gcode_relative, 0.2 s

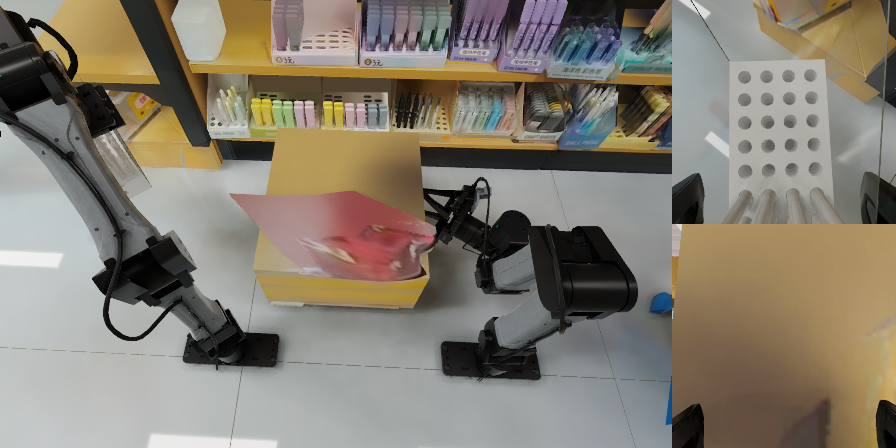R 291 -127 165, 55 84 3, 5 0 -100, 84. L 262 477 393, 47 37 -80, 61 -79 0, 76. Camera -166 40 857, 50 3 -87, 5 -100 0

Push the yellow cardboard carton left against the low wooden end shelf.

T1 G91 G1 X0.1 Y4.8 Z0.2 A0.0 B-0.1 C1.1 S84.0
T2 G91 G1 X0.0 Y0.6 Z0.0 A-0.2 B0.2 C0.0 S68.4
